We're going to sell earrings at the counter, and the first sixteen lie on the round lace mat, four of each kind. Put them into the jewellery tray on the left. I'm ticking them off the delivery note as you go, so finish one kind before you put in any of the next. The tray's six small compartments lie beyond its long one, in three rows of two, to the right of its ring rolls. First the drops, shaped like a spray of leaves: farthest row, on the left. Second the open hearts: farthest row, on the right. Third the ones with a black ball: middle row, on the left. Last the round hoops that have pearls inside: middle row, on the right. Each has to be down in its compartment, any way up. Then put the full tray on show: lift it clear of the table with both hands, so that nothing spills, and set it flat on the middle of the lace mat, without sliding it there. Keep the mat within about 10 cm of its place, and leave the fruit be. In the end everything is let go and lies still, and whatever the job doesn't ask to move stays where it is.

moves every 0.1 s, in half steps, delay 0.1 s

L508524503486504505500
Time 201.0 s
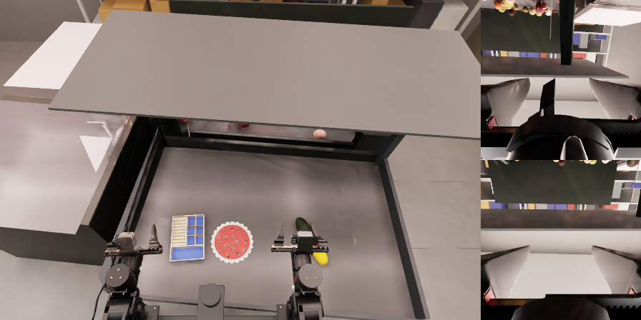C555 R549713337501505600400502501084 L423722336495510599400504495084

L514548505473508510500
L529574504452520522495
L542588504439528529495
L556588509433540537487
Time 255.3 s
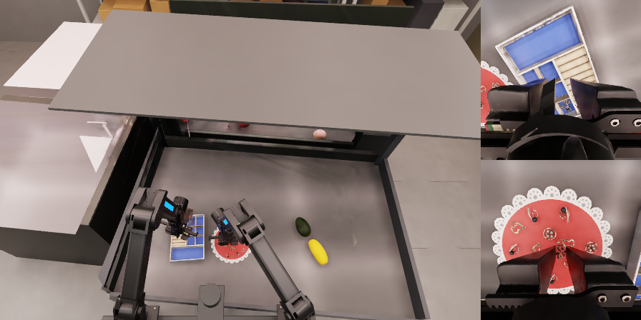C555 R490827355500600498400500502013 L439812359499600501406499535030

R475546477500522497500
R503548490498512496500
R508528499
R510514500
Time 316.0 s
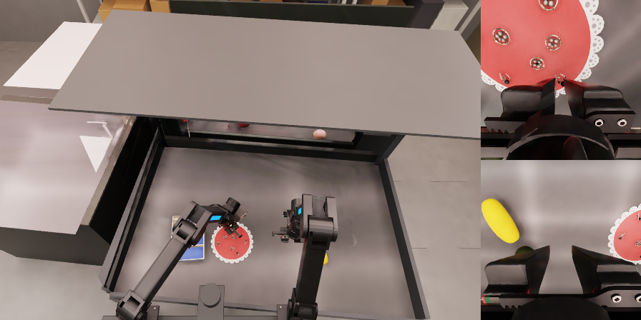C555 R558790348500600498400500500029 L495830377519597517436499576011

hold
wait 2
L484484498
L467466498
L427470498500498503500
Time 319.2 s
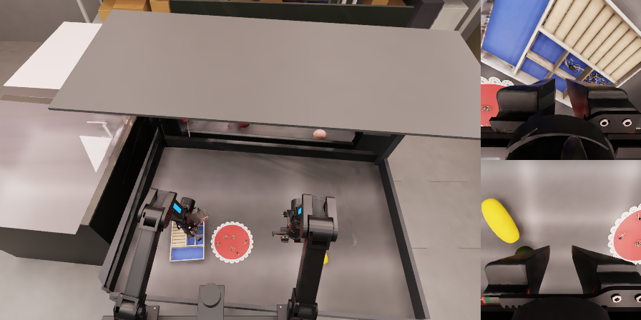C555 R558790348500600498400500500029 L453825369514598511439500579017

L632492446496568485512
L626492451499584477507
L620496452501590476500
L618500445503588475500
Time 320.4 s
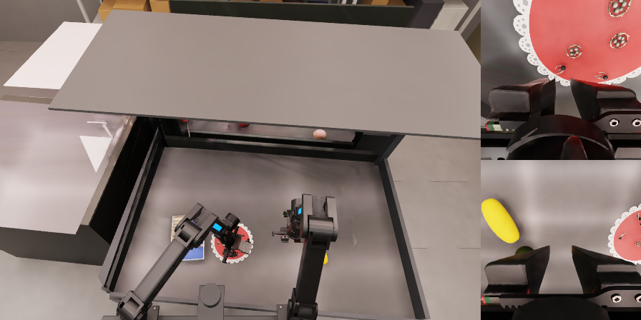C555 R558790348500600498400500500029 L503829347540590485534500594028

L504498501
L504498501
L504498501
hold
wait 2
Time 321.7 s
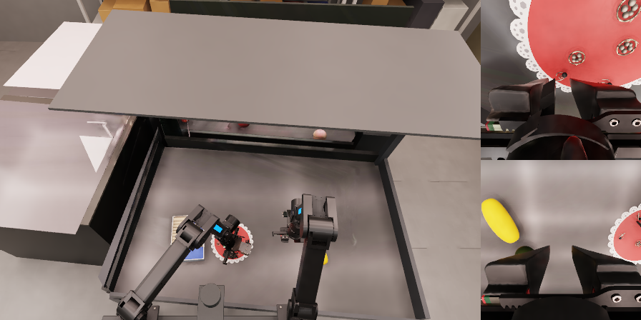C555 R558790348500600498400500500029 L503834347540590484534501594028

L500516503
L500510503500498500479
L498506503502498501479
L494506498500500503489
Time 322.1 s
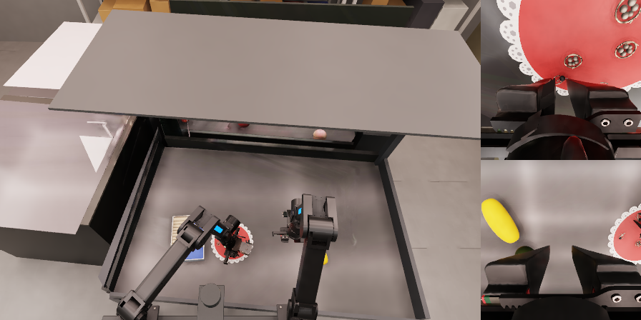C555 R558790348500600498400500500029 L504836348542590485534500594015

L492504497500500503495
L492506497
L492506497
L492494497
L494482498
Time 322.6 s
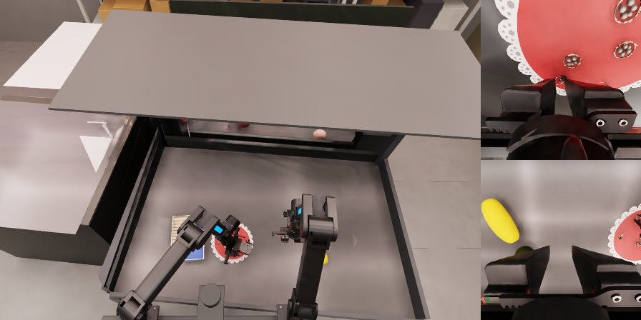C555 R558790348500600498400500500029 L504836348542590486533499594012

L496466499
L502450507
L510460513
L509478512
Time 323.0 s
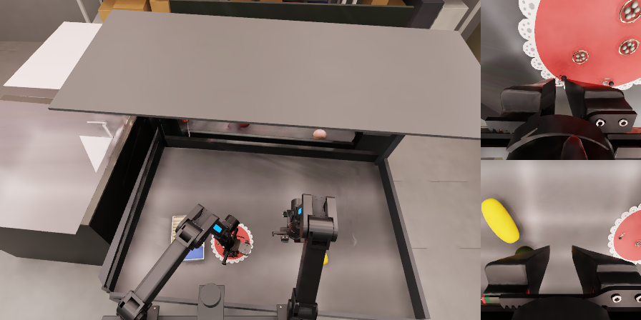C555 R558790348500600498400500500029 L502831346540590484533502594012

L505490506
L505492506
L506490509
L507490510
L506492509
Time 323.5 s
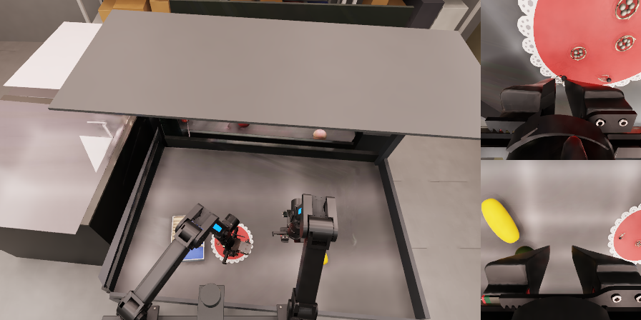C555 R558790348500600498400500500029 L502830347540590484534502594012

L505494506
L504496505
L502498504
hold
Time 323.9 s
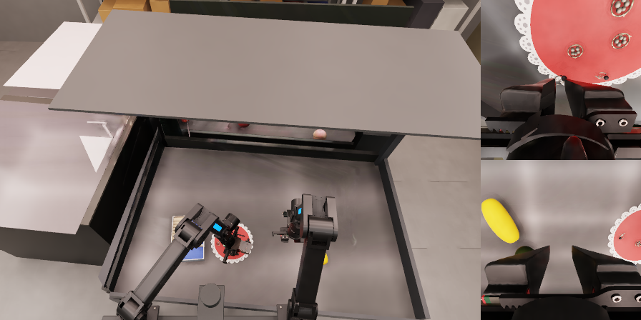C555 R558790348500600498400500500029 L503829347540590485533501594012

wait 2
L487482508
L471464516
L431470533502500507490
L400486545502502514490
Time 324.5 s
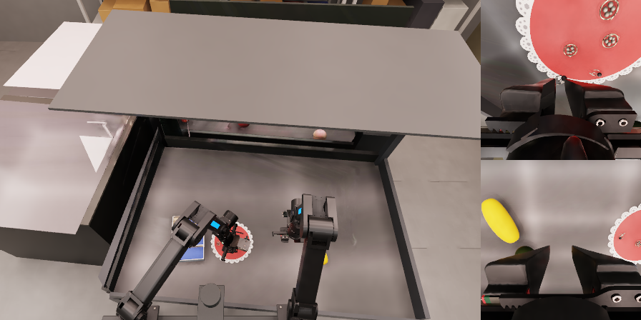C555 R558790348500600498400500500029 L500825350541590487533499594012

L372500549503502522504
L365502552505502524500
L367500556508504523490
L368502557507504525490
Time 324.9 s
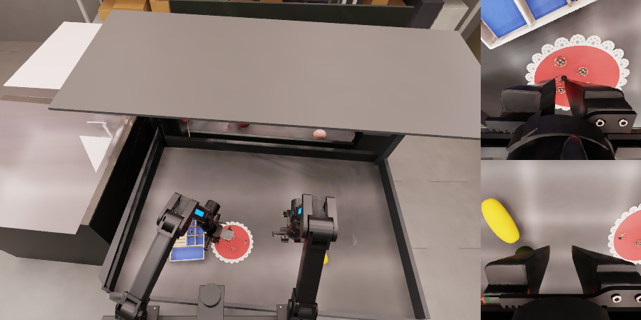C555 R558790348500600498400500500029 L477824362530595490532500595012

L372502555505506521504
L376502550502506514500
L400522531498504509490
L425538514494504505490
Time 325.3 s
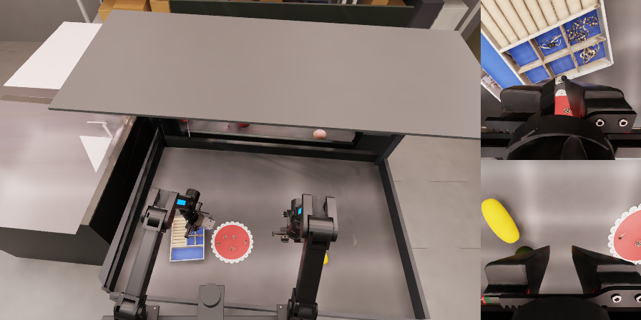C555 R558790348500600498400500500029 L453823375519598496532497595012

L466544495493504502504
L490542487494504501500
L500528487496504499490
L498516489
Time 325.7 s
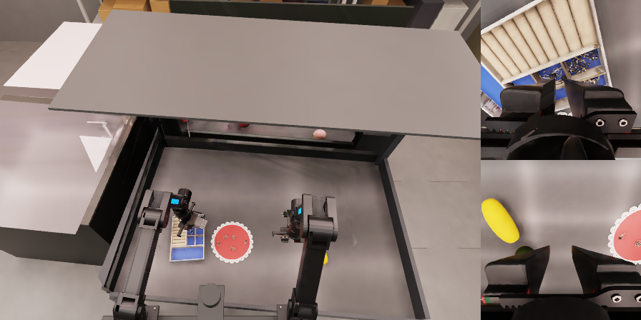C555 R558790348500600498400500500029 L446829377518598495533499594012

L500508490497502500504
L501508488
L498508489496500499490
L498508489
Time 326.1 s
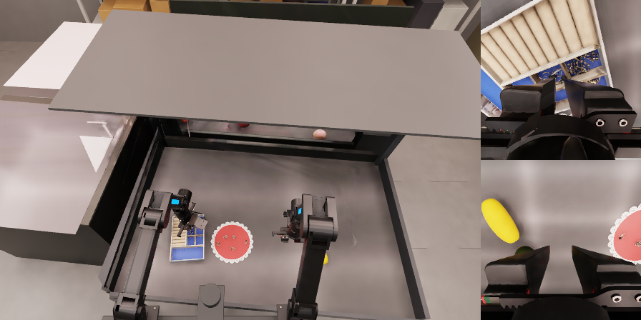C555 R558790348500600498400500500029 L446829377518598495534499594012

L500508490497500500504
L500504493
L501502496498500499490
hold
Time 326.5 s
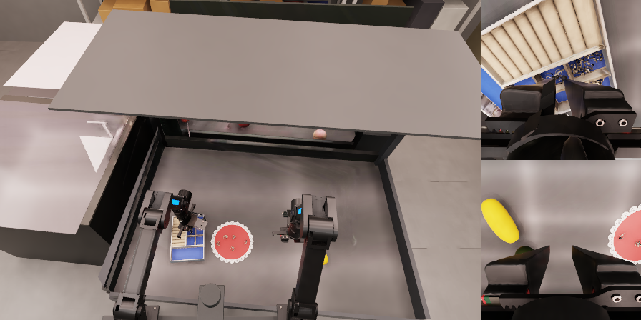C555 R558790348500600498400500500029 L446830376518598494534500594012

L500500497500500500504
hold
L500500500500500500490
hold
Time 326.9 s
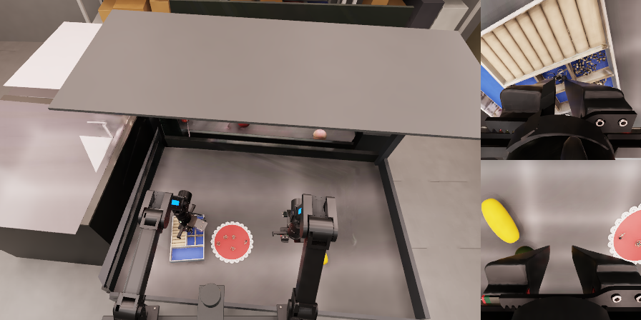C555 R558790348500600498400500500029 L446830375518598493534501594012

L500498503500500500504
hold
L500500500500500500490
hold
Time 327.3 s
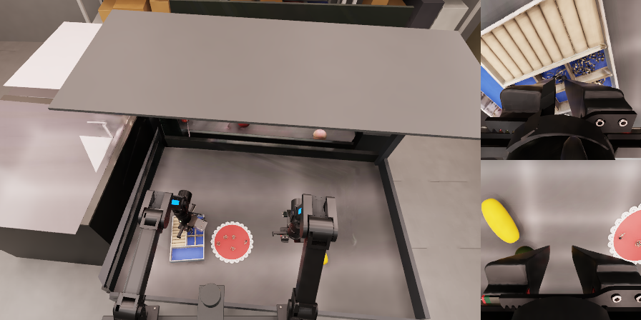C555 R558790348500600498400500500029 L446830376518598493534500594012

L500500500500500500504
L500498500500500500514
L500498500500500500506
L507474498
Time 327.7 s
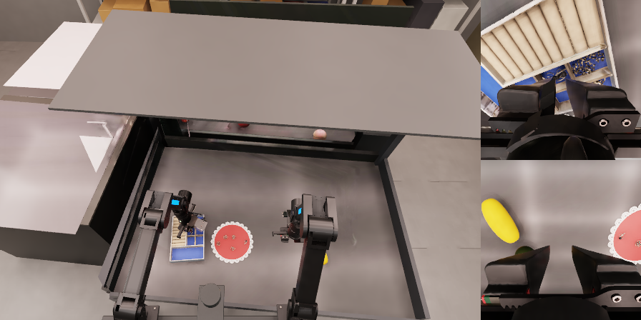C555 R558790348500600498400500500029 L446830376518598493534500594018

L515452496
L565458493501498498500
L610476486501494496500
L643494469498484489512
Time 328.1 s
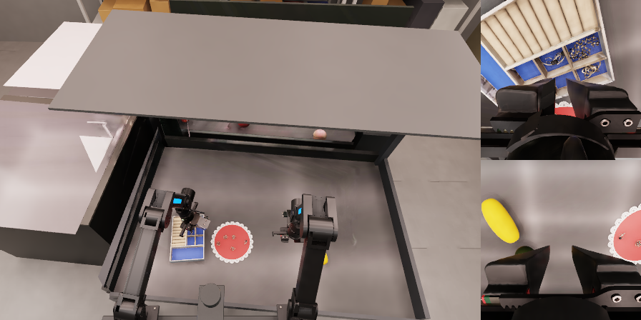C555 R558790348500600498400500500029 L453824375518598493534500594018

L650496469499474482512
L647494477499464477507
L649494481499460474500
L645496478496462475500
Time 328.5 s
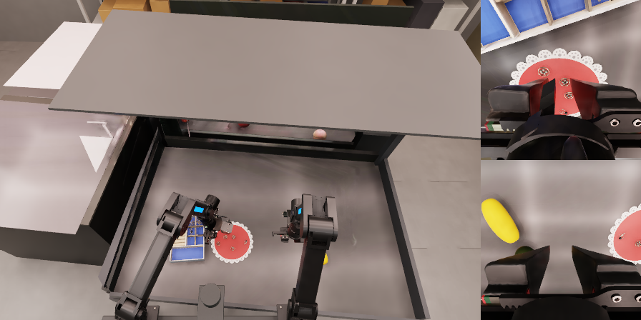C555 R558790348500600498400500500029 L481824367529596495520499598029

L644500477495466476500
L616510481496474482500
L593516489497480488500
L557524497498488493500
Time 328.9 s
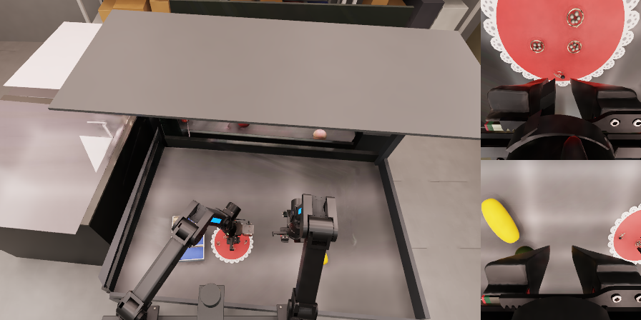C555 R558790348500600498400500500029 L506825362541591498504500600030

L533526499500494497500
L516516502
L506506505
L505500506
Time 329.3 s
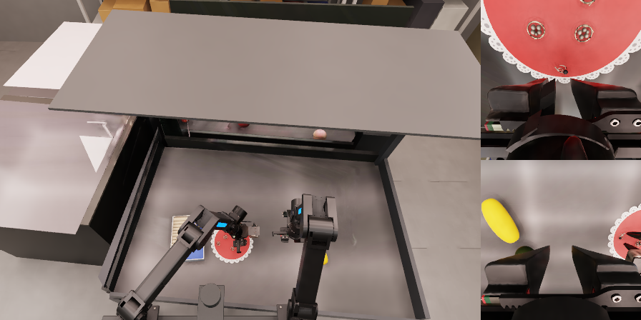C555 R558790348500600498400500500029 L512829361542591499500501600030

L504500505
L502500504
L502502504
L502500504
hold
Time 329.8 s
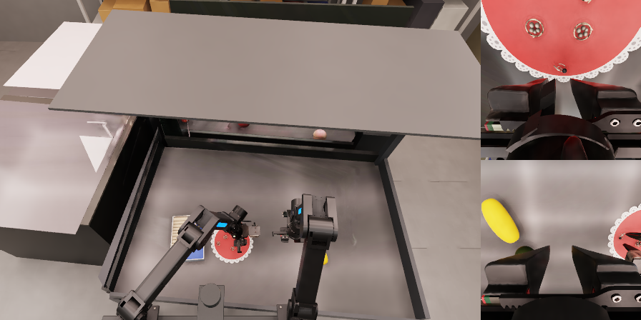C555 R558790348500600498400500500029 L512829362543591499500501600030

hold
hold
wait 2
L500516500
L500530500
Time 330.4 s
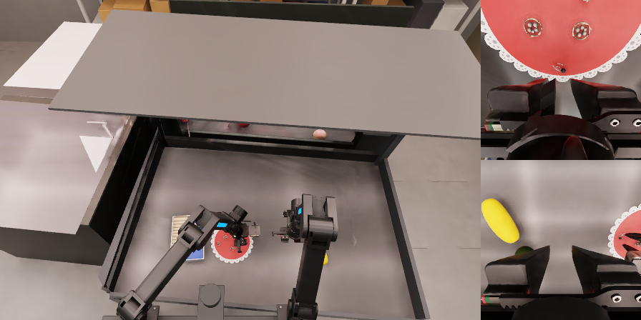C555 R558790348500600498400500500029 L512829362543590500500500600030

L498532499
L498526499
L502518504
L502516504
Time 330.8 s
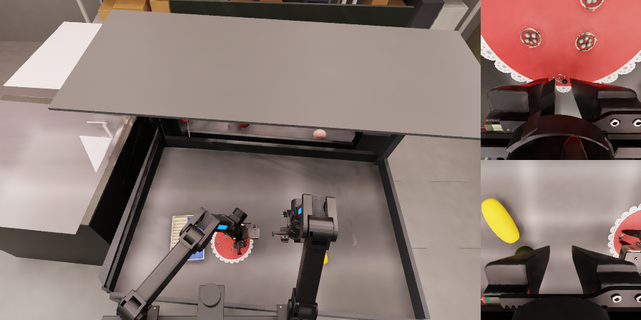C555 R558790348500600498400500500029 L512835362542591500500501600030

L499508502501498498478
L496506499500498500478
L494506495499500502489
L492506494498500503495
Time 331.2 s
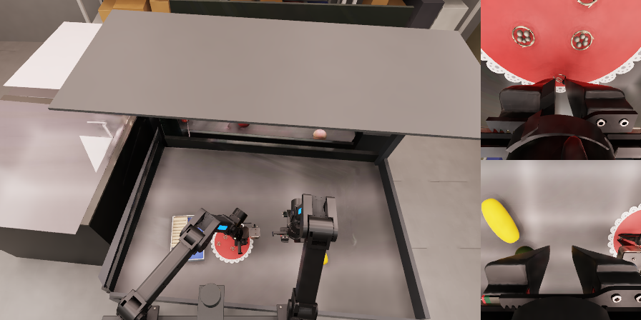C555 R558790348500600498400500500029 L513836363544590501499499600013

L494506495498500503495
L492506494498500503495
L494494495
L494484495
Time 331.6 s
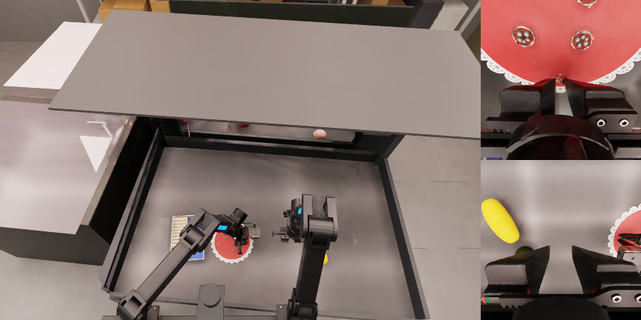C555 R558790348500600498400500500029 L513836363544590501499499600013

L495468496
L502450504
L510456513
L513474512504500495490
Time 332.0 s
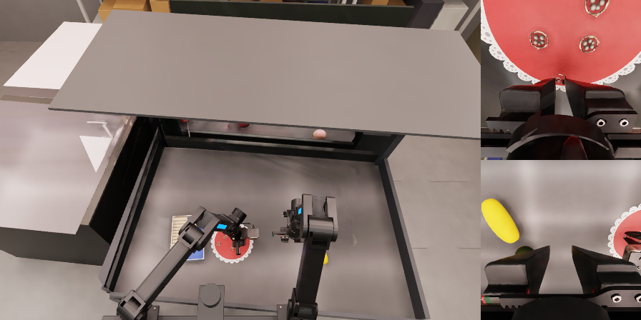C555 R558790348500600498400500500029 L511832361541591499499502600013

L508488506
L508490506
L508490506
L508490506
L508490506
L508490506
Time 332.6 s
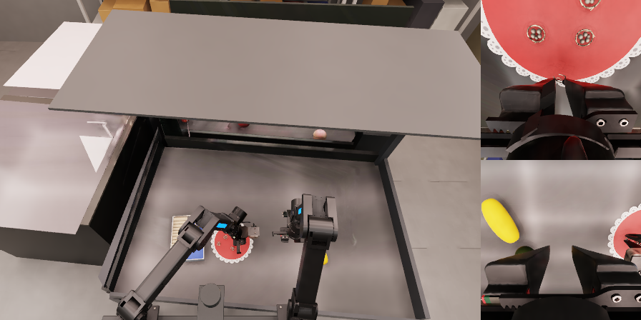C555 R558790348500600498400500500029 L511830361542591500499501600013

L506492505
L504496501
L504498501
hold
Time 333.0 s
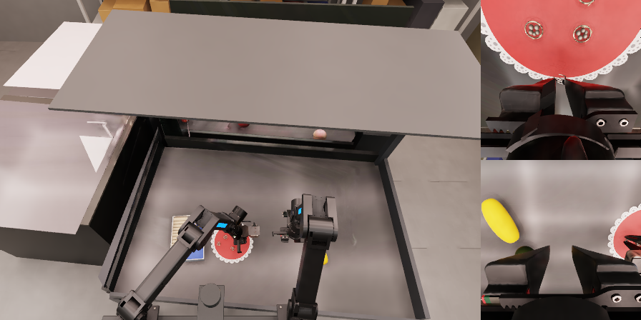C555 R558790348500600498400500500029 L512830362542591500499501600013

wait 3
L482482504
L464466505
L421472516501500508490
L385488522502502514490
L356502520501502523490
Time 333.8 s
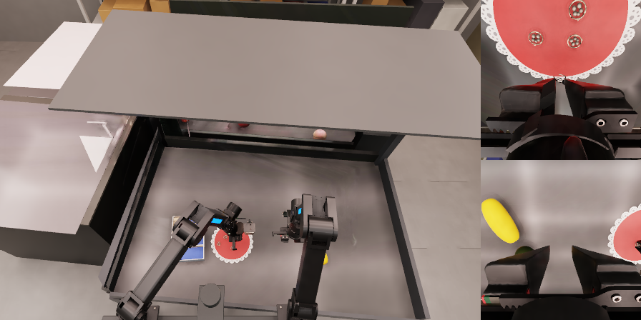C555 R558790348500600498400500500029 L503824364541591500499501600013

L344506519500502527490
L346504520501504528490
L345504518500504527490
L349504515499504522490
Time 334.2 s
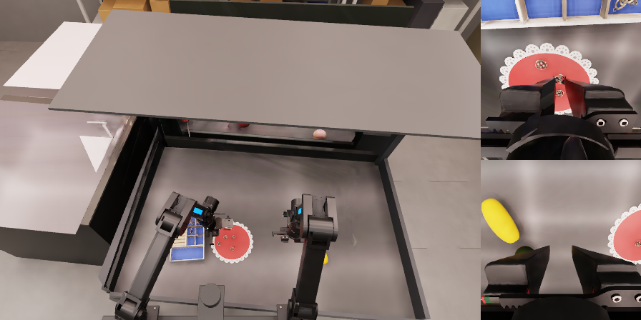C555 R558790348500600498400500500029 L475824369528596501498500600013

L353504513499506519490
L382516508499506512490
L412528502498506506490
L455538494498506503490
